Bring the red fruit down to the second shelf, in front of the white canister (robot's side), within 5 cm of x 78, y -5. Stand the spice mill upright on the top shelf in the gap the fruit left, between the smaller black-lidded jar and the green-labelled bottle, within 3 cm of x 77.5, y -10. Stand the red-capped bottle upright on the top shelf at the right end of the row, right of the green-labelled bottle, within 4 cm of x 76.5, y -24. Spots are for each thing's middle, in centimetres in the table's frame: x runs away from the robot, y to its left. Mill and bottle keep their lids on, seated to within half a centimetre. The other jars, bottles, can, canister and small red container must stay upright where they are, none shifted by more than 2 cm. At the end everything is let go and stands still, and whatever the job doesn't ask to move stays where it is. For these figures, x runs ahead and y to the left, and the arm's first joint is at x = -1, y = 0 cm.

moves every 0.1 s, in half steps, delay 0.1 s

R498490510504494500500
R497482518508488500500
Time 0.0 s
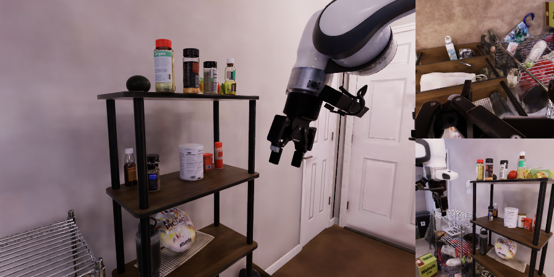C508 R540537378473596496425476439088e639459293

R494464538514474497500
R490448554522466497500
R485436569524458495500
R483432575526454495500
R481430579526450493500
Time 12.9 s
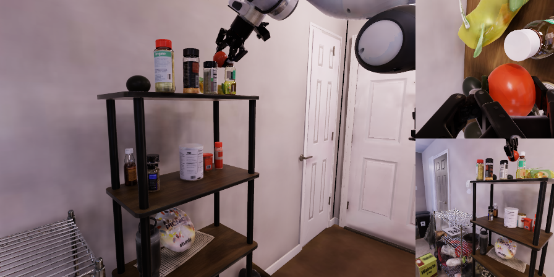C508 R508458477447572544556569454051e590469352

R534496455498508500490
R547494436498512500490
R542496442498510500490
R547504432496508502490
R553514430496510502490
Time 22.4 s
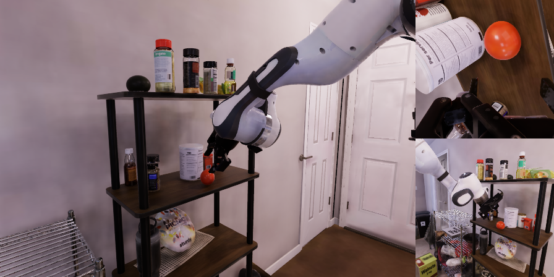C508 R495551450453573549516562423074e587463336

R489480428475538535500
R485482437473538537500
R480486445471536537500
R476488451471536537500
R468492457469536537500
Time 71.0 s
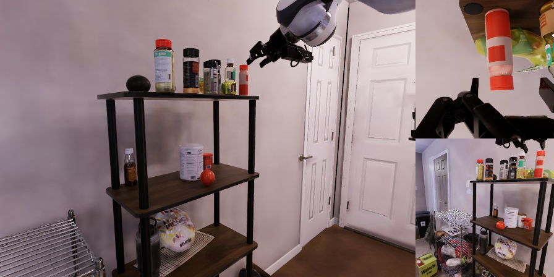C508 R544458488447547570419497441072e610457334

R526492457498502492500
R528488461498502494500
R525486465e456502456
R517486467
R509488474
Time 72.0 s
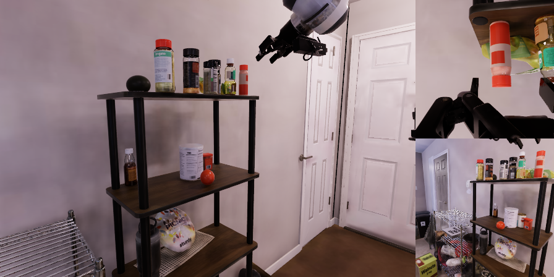C508 R552456480451549572417500444072e597457321

R495490482
R491492486498494500500
R492492488498494500500
R492492488498494500500
R492492490498494500500
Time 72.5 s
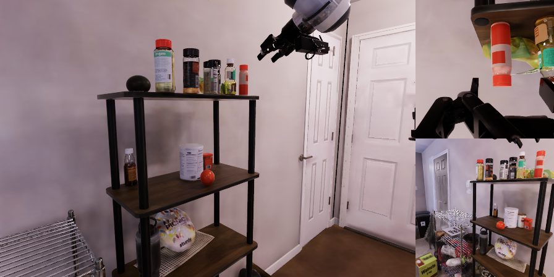C508 R552456479452549572417501444072e596457319

R492492490498494500500
R492490490498494502500
R492490490496494502500
R492490490496494502500
R490490490498494500500
R490490490498494500500
R490490490498494500500
R490490490498494502500
R490490490498494502500
R490490490498494502500
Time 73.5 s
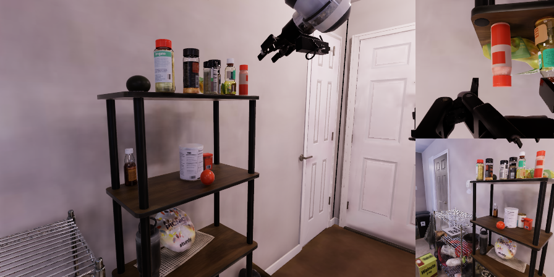C508 R552456479451549572417501444072e596457319

R492490490498494500500
R492490490
R492490492
R492492494
R492492494
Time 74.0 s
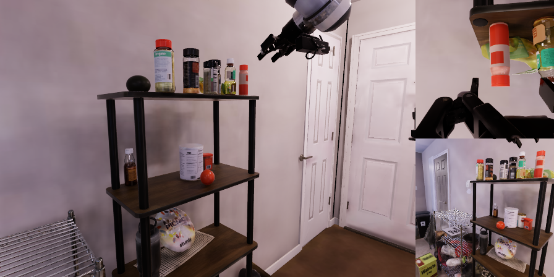C508 R552456478451549572418501443072e597457319

R494492494
R494492494
R494492494
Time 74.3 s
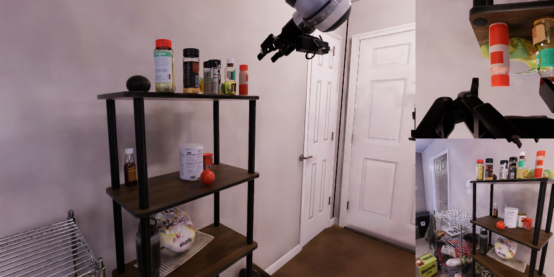C508 R552456478451549572418501443072e597457319

done
